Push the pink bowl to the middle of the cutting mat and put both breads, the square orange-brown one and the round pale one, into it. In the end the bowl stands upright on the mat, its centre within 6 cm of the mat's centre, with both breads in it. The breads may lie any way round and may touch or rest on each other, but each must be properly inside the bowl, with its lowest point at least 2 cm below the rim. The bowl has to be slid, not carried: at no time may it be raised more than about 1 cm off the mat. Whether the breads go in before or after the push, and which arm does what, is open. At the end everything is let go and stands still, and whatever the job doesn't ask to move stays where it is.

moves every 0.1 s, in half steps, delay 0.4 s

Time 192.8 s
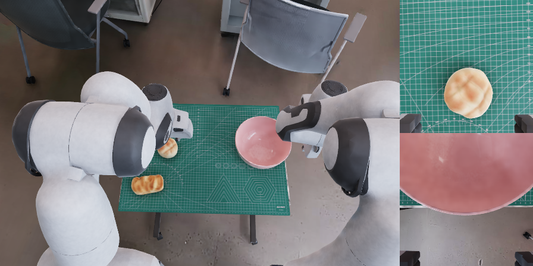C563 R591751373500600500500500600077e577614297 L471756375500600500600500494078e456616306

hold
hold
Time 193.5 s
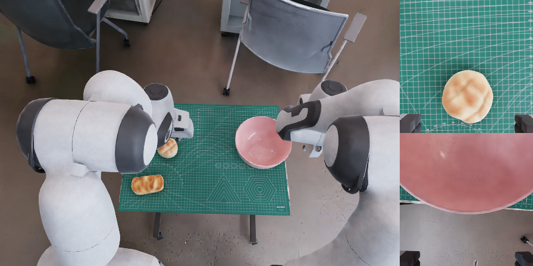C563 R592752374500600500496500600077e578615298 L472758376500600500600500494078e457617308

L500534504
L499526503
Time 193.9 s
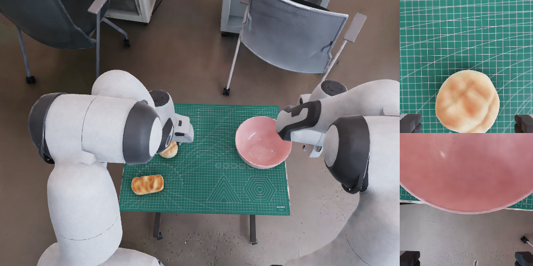C563 R592752374500600500496500600077e578615298 L472768375500600499600500494078e458623315

L501516502
L500514500
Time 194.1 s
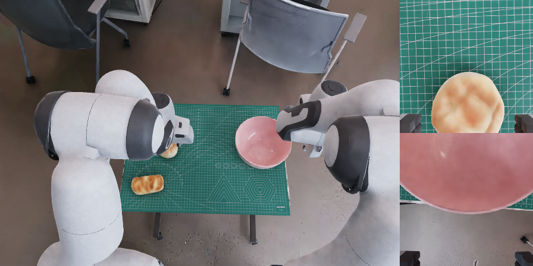C563 R592752374500600500496500600077e578615298 L471770376500600499600500494078e458625317

L500514500
L501516502
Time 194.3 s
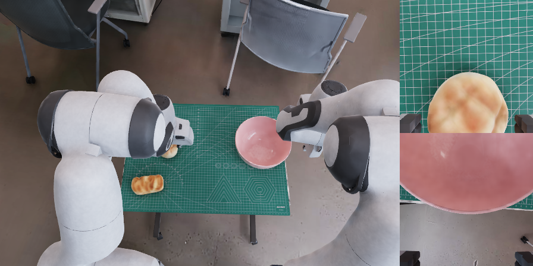C563 R592752374500600500496500600077e578615298 L472772376500600499600500494078e459626318

L500516504
L499516503
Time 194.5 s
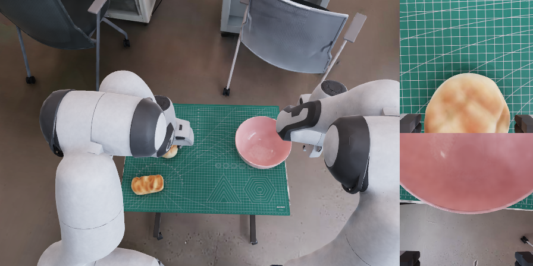C563 R592752374500600500496500600077e578615298 L471773375500600499600500494078e459627319

L501510502
hold
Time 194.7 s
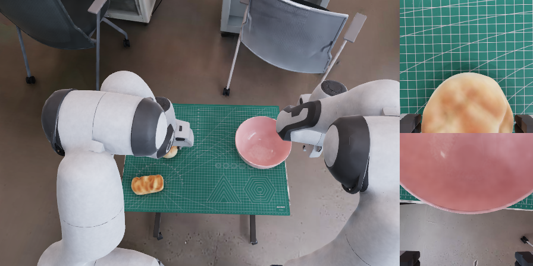C563 R592752374500600500496500600077e578615298 L472775375500600499600500494078e459628320

hold
hold
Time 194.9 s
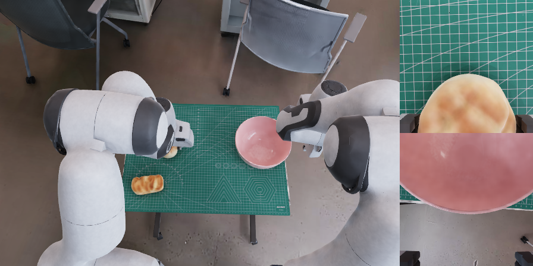C563 R592752374500600500496500600077e578615298 L471776376500600499600500494078e459629321

hold
hold
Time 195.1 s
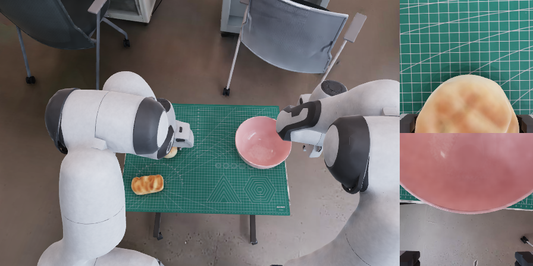C563 R592752374500600500496500600077e578615298 L472777376500600499600500494078e459629321

hold
R489524502 L500500500500500500495
R480548502 L499500498500500500495
R470560504 L500500500500500500491
R466552506 L500500500500500500491
R464524505 L500498500500500500491
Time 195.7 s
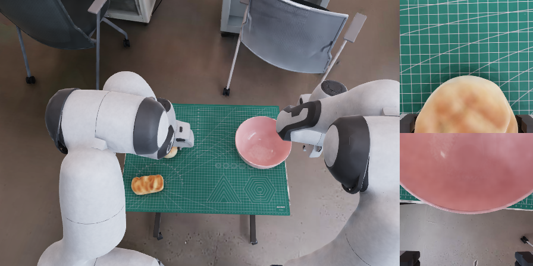C563 R592752374500600500496500600077e578616300 L472777376500600500600500494074e460629321

R462512502 L500498500500500500491
R456502500 L500474500500500500495
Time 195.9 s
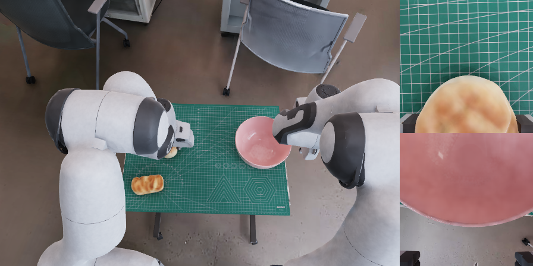C563 R588760373500600500496500600077e577619303 L472777376500600500600500494070e460629321

R447502497 L500452500500500500495
R443502499 L498430497500500500495
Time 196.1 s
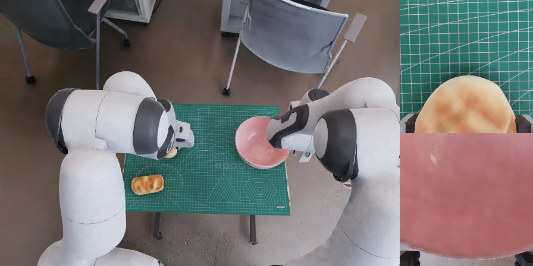C563 R584763374500600500496500600077e576621306 L472777376500600500600500494067e460629321

R448500498 L500428496499500498506
R460500498 L500442496
